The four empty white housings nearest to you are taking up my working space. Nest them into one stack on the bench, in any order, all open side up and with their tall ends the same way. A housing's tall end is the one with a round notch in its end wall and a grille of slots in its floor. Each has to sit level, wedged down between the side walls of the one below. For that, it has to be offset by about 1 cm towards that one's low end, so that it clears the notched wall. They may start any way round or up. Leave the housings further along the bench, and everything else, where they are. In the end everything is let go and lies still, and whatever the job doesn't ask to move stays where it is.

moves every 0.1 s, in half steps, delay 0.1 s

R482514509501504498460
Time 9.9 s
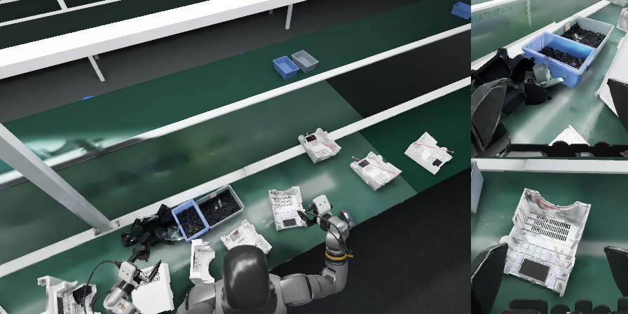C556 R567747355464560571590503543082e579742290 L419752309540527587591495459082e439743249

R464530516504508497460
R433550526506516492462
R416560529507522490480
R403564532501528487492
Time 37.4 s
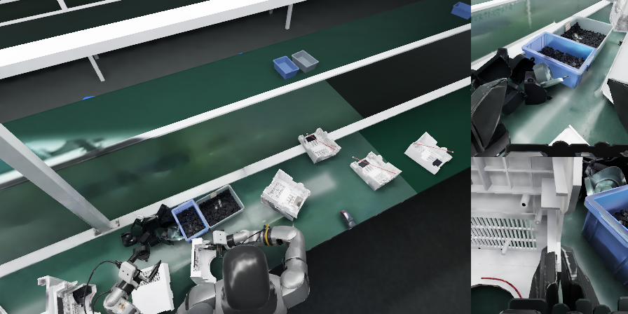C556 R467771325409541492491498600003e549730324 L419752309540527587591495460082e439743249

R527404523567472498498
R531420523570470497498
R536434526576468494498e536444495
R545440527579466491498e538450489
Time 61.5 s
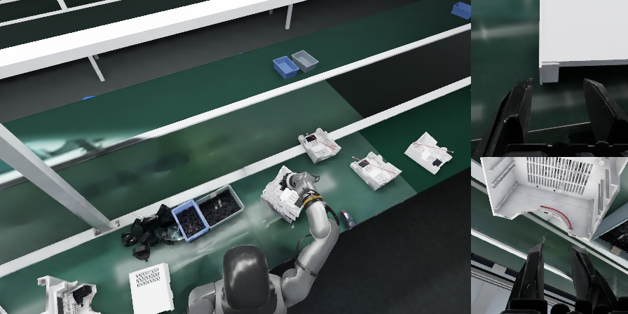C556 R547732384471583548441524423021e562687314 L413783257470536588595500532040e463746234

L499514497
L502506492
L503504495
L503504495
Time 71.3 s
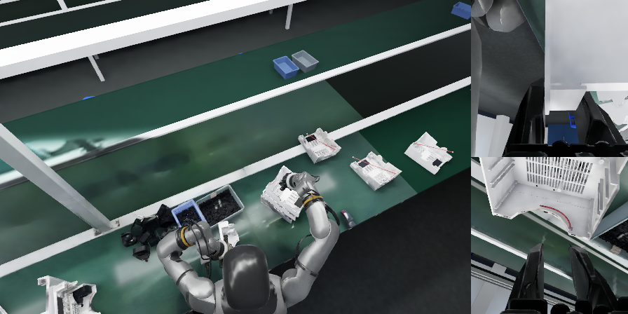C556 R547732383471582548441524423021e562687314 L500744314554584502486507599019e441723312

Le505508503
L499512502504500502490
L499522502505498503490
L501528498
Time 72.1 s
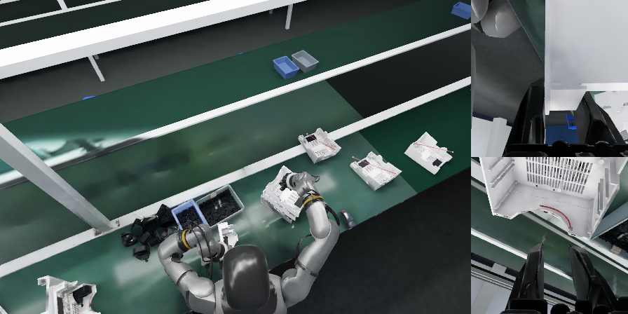C556 R547732383471582548441524423021e562687314 L500748314553585504484505599019e441727311

L502504496500502500520
L502504496500502500516
L502504496
L501504494
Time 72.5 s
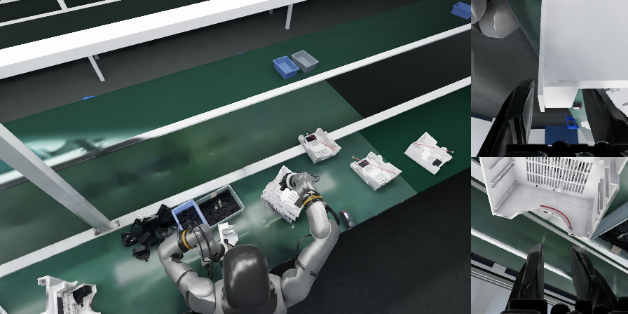C556 R547732383471582548441524423021e562687314 L500749314553585505484504599037e441728311

L500502496
hold
hold
hold
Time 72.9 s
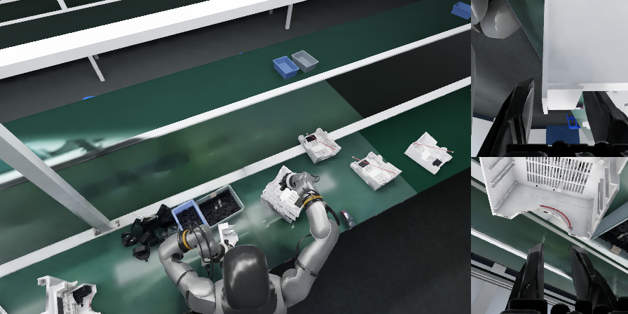C556 R547732383471582548441524423021e563687314 L500749314553585505485504599037e441727311

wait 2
R492506494496514509509 L496484500
R482512487491526520509 L492466498
R468518470479544536505 L488442497
R459520461472556546500 L487428494
R452524447463562551500 L493426501484484482500
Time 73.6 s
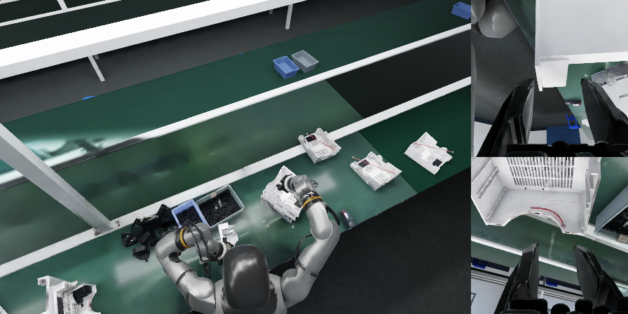C556 R544735380468581549422507438029e564687313 L498741314551585508485500599037e439722310

R450522441458562551500 L498432508472468465500
R449522439453556549500 L500444518463454447500
R448522441450554550500 L502448525458448438500
R452524442446552545500 L496456531455444437500
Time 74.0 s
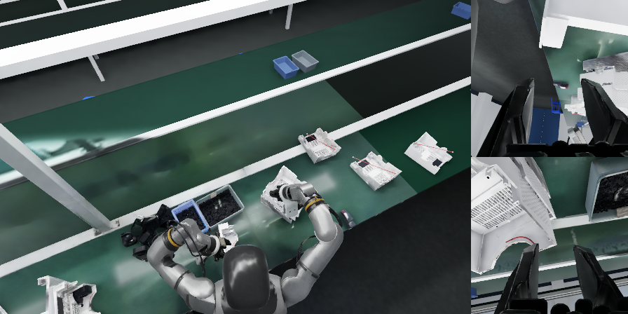C556 R538740370463583542408472473029e566688312 L495733317569572505466526590037e434722304

R456528444441552545500 L490456535454442439500
R457530445437550541500 L479464536451442440500
R456530448434550542500 L470468537450442441500
R456528453431550538500e503526512 L462474539449442443500
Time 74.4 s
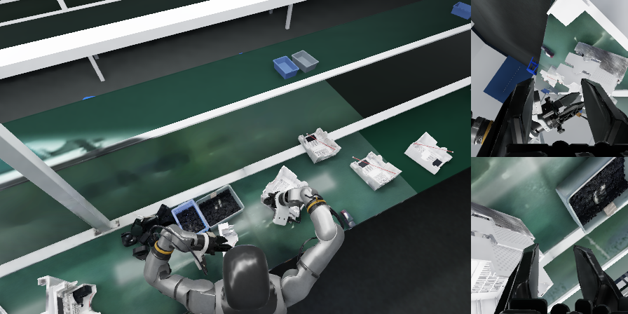C556 R532747360453585525416449516029e567691313 L489732323586549513454564561037e431733293

R457526455429548538500e507530514 L458476538447444444500
R451520459429546539500 L452480537446444446500
R448514465431544538500 L446484535446442446500
R447524466426542536500 L440490534443442447500
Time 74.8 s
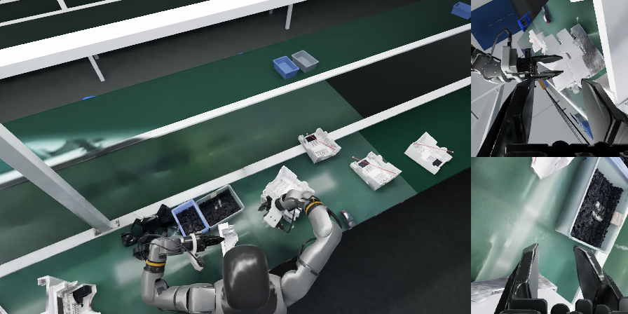C556 R525753351441581504437451560029e566697316 L479734328591530530464591518037e429739279

R448530469424542535500 L436492532442444449500
R445536476427540534500 L431496530441444451500
R443542484430540531500e490568522 L428504526439446451500
R436550490438534528500e483580523 L425510523439446451500
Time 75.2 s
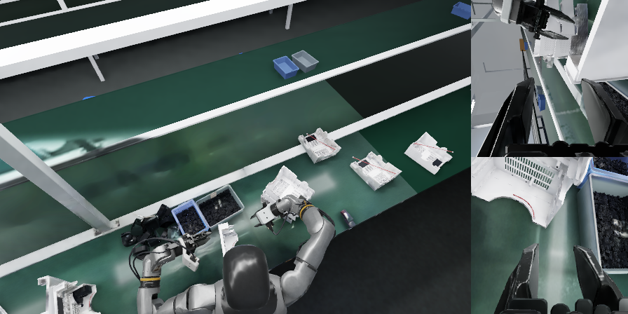C556 R516762343427566484461479590029e563706321 L467739330584520551493596474037e430739266

R426550498447530528500 L423514519436448452500
R435540507466522521500 L419522513436448452500
R450532512480516515500 L416526509434450452500
R474512514492510507500 L415534502434450452500
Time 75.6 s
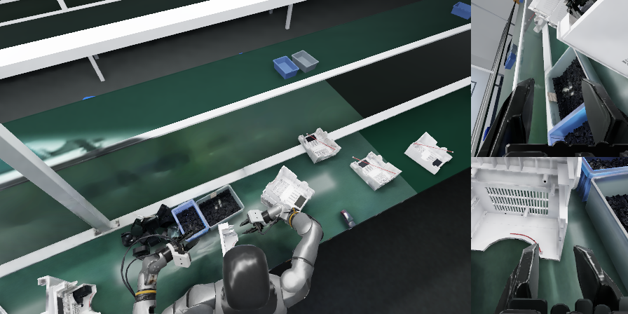C556 R505772341417552479476500597029e559718324 L454746329571522567531576442037e430735257

R489502510498506504500 L416540496435450450500
R497494507 L417544490435450450500
R496494503 L415546484433450449500
R496494503 L422546479439454451500
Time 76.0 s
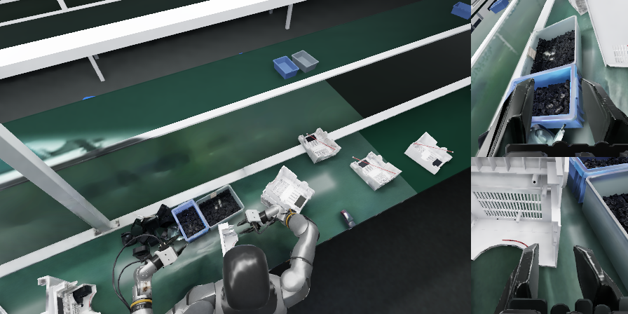C556 R503773342416551480477500597029e558721324 L441755325557532576566536435037e431730251

R497494501 L429544478443458456500
R497494501 L445534481457466464500
R499494502 L457526482464474472500
R499496502 L476514489479484484500
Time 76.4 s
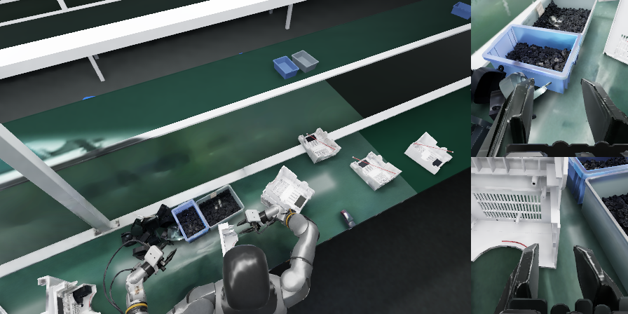C556 R503772342416551480477500597029e558721324 L432761320549541577584503445037e431727250

L487506494490492493500
L494500499
L496500498
L496500498
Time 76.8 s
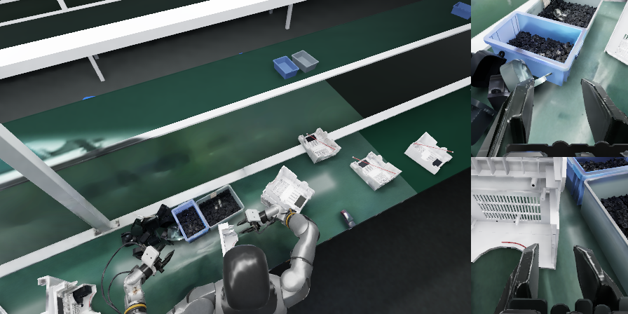C556 R503772342416551481478500597029e558721324 L431762319548542577585499448037e431726250

hold
hold
hold
hold
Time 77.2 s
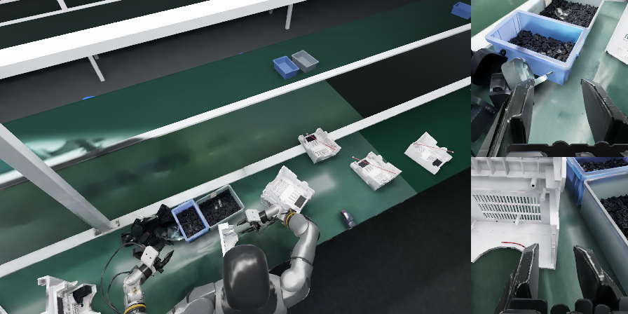C556 R503772342416551481478500597029e558721324 L431762319548542577586498448037e431726249

hold
hold
R485508495
R471516491
R458524487
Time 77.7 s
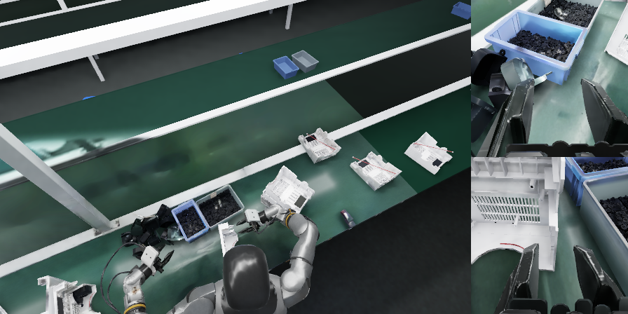C556 R500773342415550481478500598029e556721325 L431762319548542577586498448037e431726249

R455532483
R463532485
R470530488
R482520492
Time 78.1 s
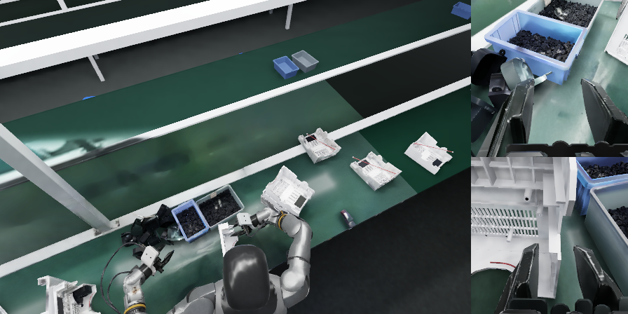C556 R493777340416550481478499597029e552724325 L431762319548542577586498448037e431726249

R489516495
R497510496499500497471
R498510495498500499471
R501508494498500499484
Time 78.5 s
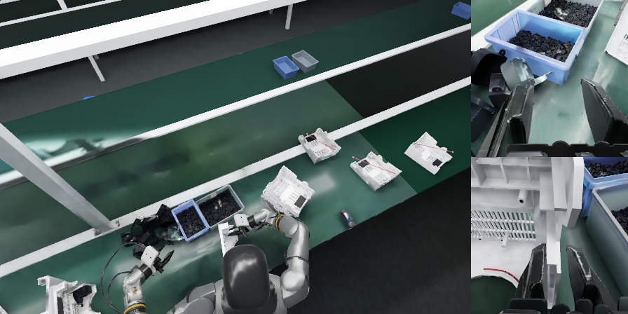C556 R491778340416551481478500597003e550725326 L431762319548542577586498448037e431726249

R500506496
R501506494
R501506494
R501506494
R500506496
R500506496
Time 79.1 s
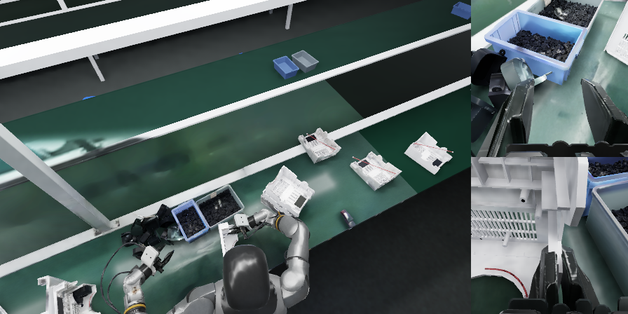C556 R491778340416550481478500598003e551723326 L431762319548542577586498448037e431726250

R500506496
R500506496
R500506496
R500506496
R500506496
R500478496501498498498
R503450495
R512424493525484494498
R518412491546470491498
R520418481563456488498
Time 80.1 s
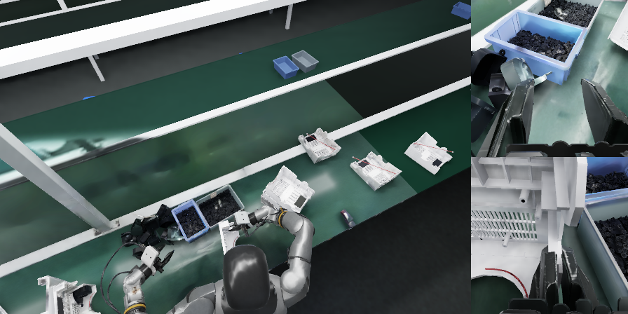C556 R494767341419556485472486595003e554714326 L431762319548542577586498448037e431726250

R519426478568450487498
R521436479572446487498e526436477
R523436484574448488498e529446472
R524436491574448488498
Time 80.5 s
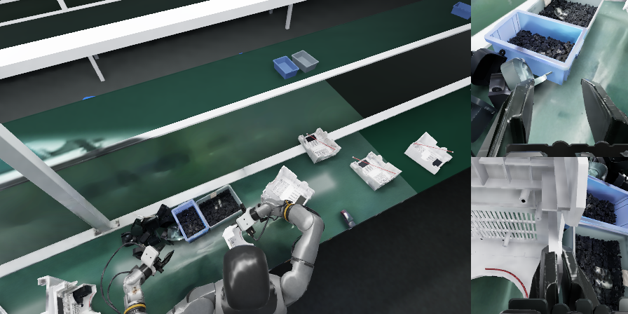C556 R499755341428568489446453569003e558699322 L431762319548542577586498448037e431726250

R521434492576446489498
R527438495574446488498
R528440497575446486498
R532442502574446484498
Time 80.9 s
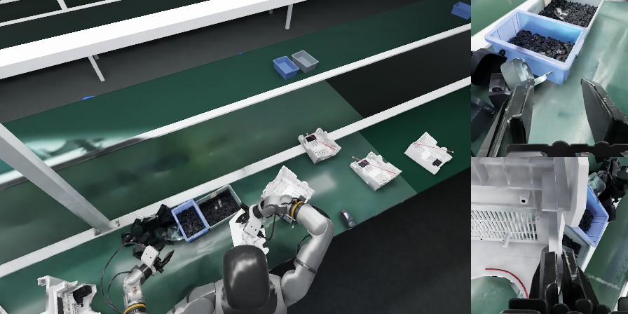C556 R504744343434575501427436522003e563691316 L431762319548542577586498448037e431726250

R534444507575448482498
R542446515576450478498
R545446521575452476498e529496472
R555452533573460472498e526502477
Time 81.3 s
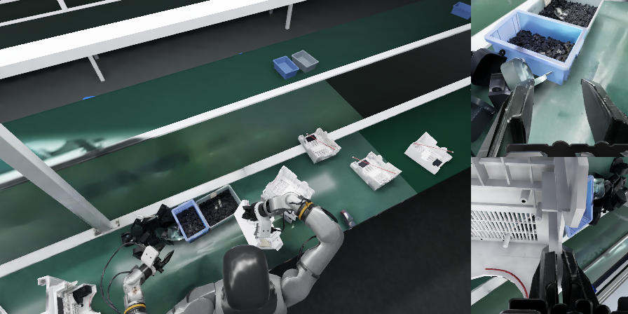C556 R511733346440579516421446471003e567688311 L431762319548542577586498448037e431726250

R559454543571464471498
R575464562566472467498
R584470575563478463498
R603492590558484461498
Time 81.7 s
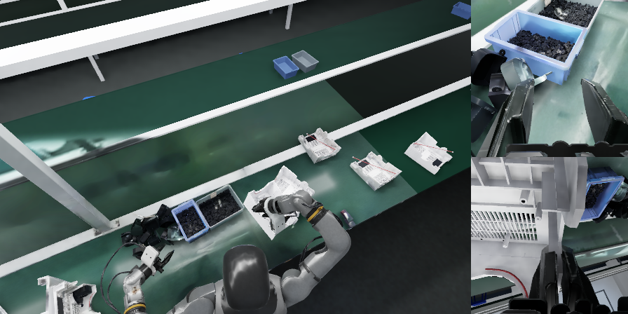C556 R521726355448578534424476439003e571689307 L431762319548542577586498448037e431726250

R615508598555486457498
R613524593543486460498
R601528582537484464498
R576530560523486473498
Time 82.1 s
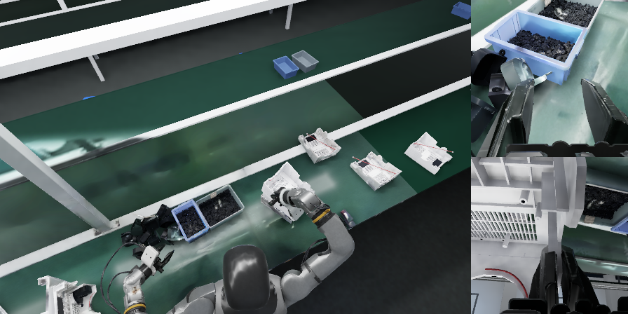C556 R538731368460578547429506430003e574692306 L431762319548542577586498448037e431726250

R559530543516490479498
R530514525510494489498
R516500518509498495498
R505492513508500497498
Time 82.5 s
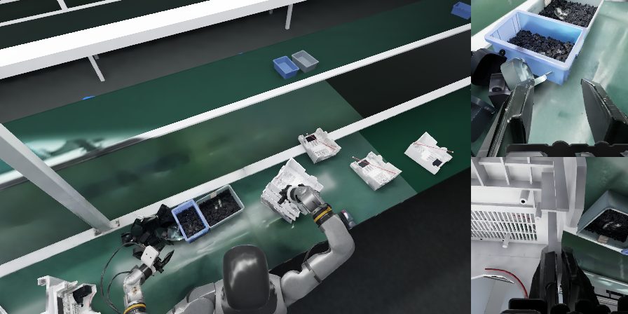C556 R545735372463579549433514427003e575694307 L431762319548542577586498448037e431726250

R504492511507500499498
R505492509505500498498
R505492509505500498498
R506494507
